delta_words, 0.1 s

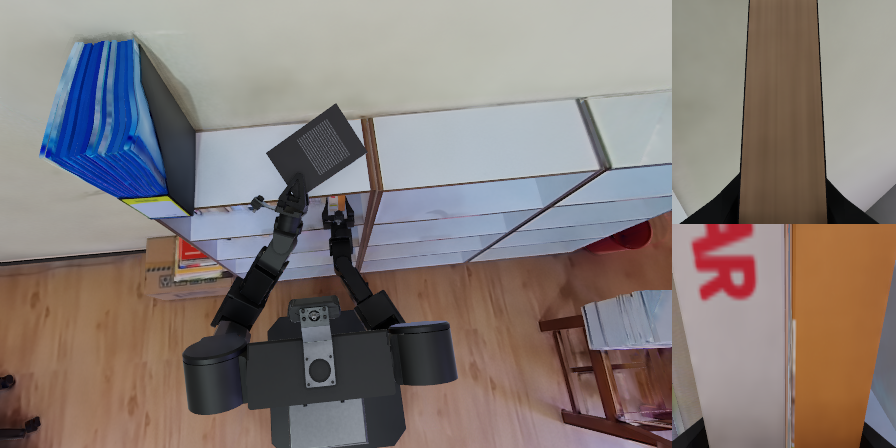R -8 1155 465, -9 -1 100, 100 0 9, 59. L -96 828 394, 25 -46 85, -7 -89 -46, 27. Camera 1212, -1 95 31, 100 1 0

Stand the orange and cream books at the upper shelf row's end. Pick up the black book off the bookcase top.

R right 2 up 4 near 2 tipaway 0 open 7 L close 27
